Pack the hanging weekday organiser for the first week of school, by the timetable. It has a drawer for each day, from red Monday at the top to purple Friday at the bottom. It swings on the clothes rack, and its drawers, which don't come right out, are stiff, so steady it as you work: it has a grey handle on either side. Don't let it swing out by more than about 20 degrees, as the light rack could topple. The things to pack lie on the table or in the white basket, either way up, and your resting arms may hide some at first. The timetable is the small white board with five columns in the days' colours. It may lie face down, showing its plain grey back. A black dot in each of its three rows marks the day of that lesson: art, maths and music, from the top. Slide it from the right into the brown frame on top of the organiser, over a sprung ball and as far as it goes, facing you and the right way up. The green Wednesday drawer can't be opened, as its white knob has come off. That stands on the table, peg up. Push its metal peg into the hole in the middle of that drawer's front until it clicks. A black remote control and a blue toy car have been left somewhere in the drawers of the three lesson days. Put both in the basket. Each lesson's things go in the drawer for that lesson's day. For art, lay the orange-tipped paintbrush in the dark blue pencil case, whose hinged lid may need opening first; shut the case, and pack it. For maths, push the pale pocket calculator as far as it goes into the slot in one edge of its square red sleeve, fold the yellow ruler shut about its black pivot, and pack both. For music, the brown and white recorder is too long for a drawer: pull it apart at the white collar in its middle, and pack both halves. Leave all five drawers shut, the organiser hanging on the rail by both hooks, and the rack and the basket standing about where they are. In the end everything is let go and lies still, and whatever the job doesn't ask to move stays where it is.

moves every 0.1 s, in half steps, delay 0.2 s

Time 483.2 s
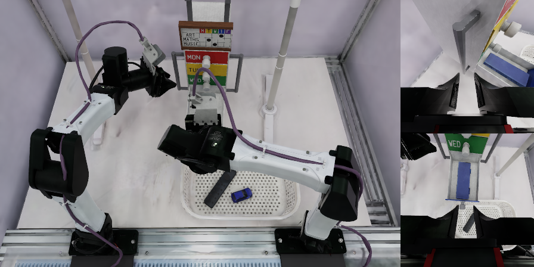C559 R502678357504547588600493500037 L476679409580528554555505416036

R478504490543504510500
R483506494536506509500
R489512497530506508500
R493514500525506506500
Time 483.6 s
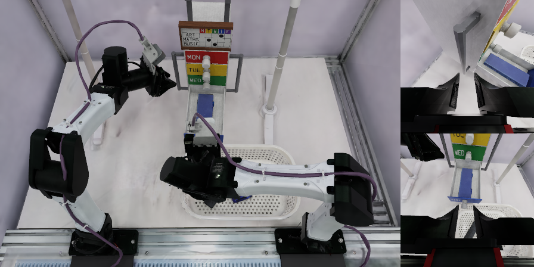C559 R501681353500525597600496501037 L476679409580528554555505417036

R494512501516504504500
R493508504512504505500
R494508506508504502500
R497516506506502499500
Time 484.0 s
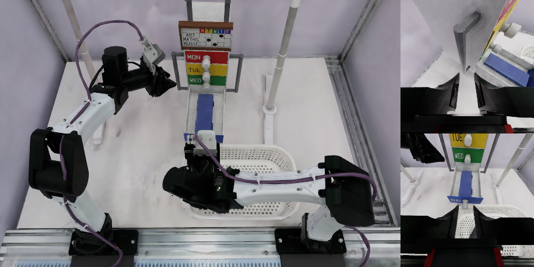C559 R500684353502515599600498499037 L476679409580528554555505417036

R499522505504502495500
R499526505503500494500
R496526505501500495500
R496524505501500495500
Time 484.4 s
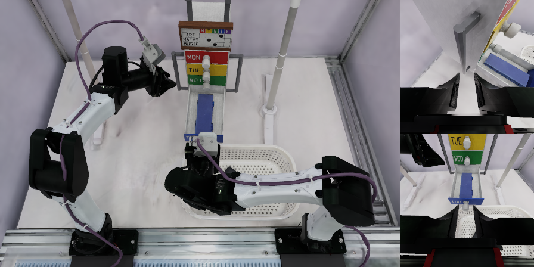C559 R500684353502512599600501497037 L476679409580528554555505417036

R495520503500500493500
R497520502499500491500
R496522500498500489500
R497524502498500489500
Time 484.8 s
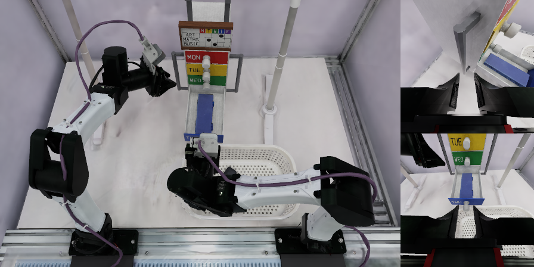C559 R500685354502510599600503497037 L476679409580528554555505417036

R496524500498500489500
R497524502498500489500
R497518499498500492500
R500510500
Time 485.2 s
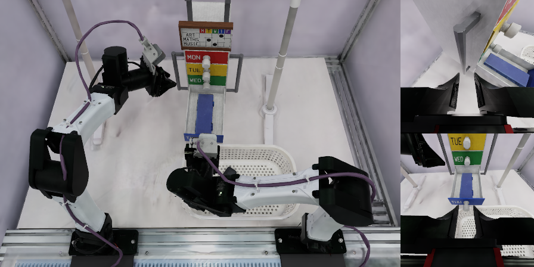C559 R500686354503510599600502497037 L476679409580528554555505417036

hold
hold
hold
R496496500
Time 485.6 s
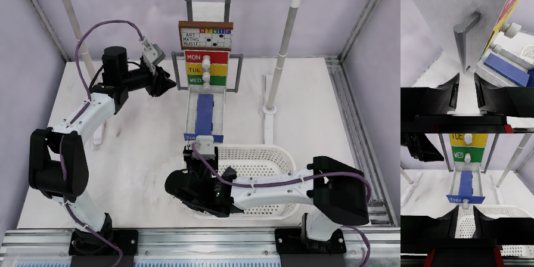C559 R500688354503510599600497497037 L476679409580528554555505417036

R496496500
R496496500
R496494500
R496494500
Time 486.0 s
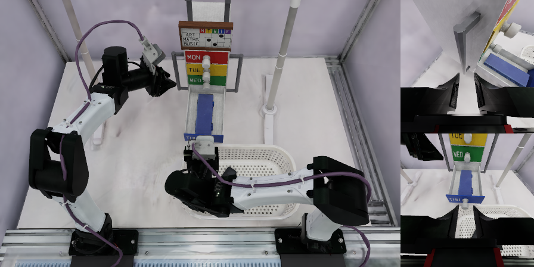C559 R500688354503511599600497497037 L476679409580528554555505417036

R496494500
R496494500
hold
hold
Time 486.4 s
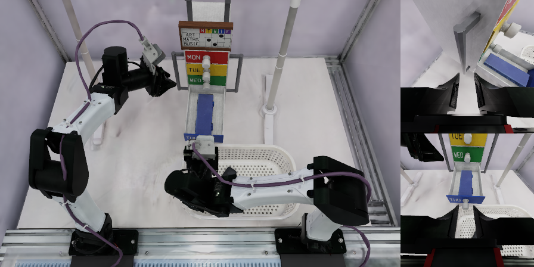C559 R500688354503510599600498497037 L476679409580528554555505417036

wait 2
R500514512502498499500 L511506519504500500500
R500526519 L519510533506500499500
R501530521503498498500 L522510538509500499500
R503540524504496495500 L526504536509498499500
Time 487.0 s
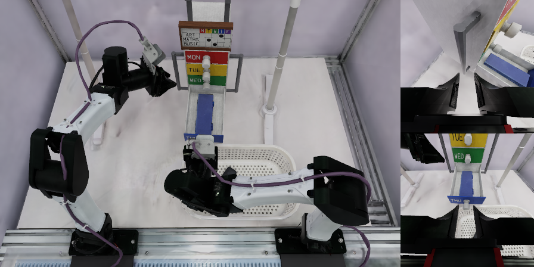C559 R499687354503510599600500497037 L476680409580528554555505416036

R499538522502494496500 L524492532509496499500
R499532522503494498500 L523482531511496498500
R496522516503494501500 L515484526508496498500
R498520513502494499500 L505488520506494499500
